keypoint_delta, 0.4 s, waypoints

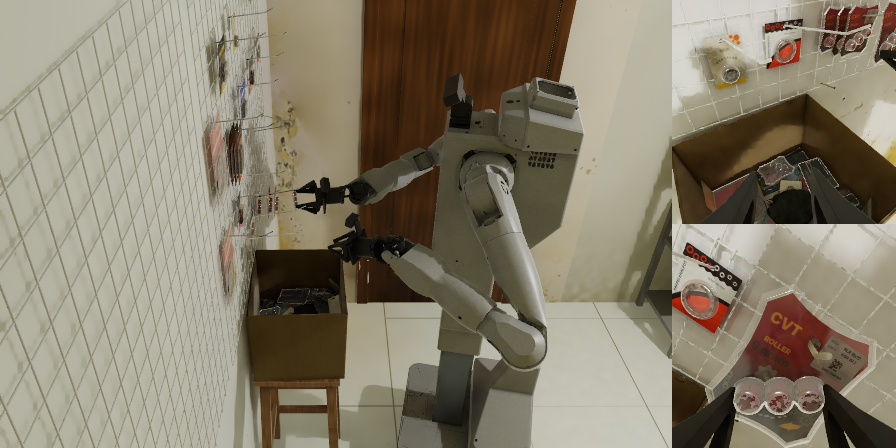R -129 1118 1788, -99 1 -15, -13 -53 84, 54. L -6 1108 1506, -84 28 48, 50 1 87, 32. Base. Camera 2355, 0 56 83, 100 0 0

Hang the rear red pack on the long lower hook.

R480511491493486520505492510 L500500500498500496502500503
